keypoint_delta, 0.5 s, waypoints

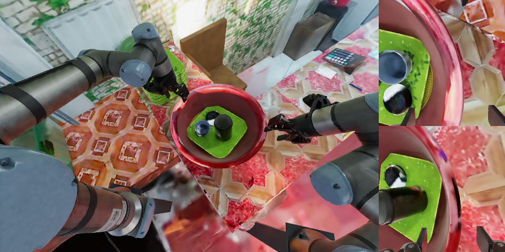R 260 572 247, -41 89 21, 79 46 -41, 62. L -117 580 442, 15 98 -8, -88 17 45, 87. Camera 962, -9 88 46, 99 10 0

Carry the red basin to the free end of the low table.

R474570513503503497496499500 L508562495519496490479504510
